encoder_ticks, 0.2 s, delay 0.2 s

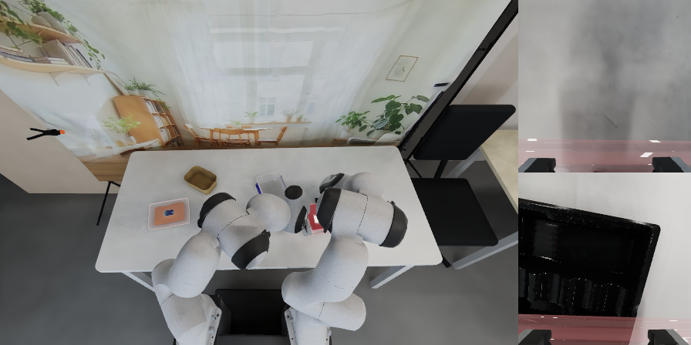R joints -20 15 -2 -141 23 147 81, 421 -385 93, -3 23 -97, -98 -19 -1, 59. L joints -57 29 6 -123 -36 164 -75, 393 -229 87, 6 -26 -96, 98 20 1, 58. Camera -148 -40 1255, 57 2 -82, 2 -100 -1
1815,2217,2022,445,2307,3719,2973,59,1399,2384,2115,644,1638,3913,1200,58

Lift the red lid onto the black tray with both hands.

1791,2276,2006,536,2322,3675,3020,59,1414,2476,2125,832,1699,3802,1226,59
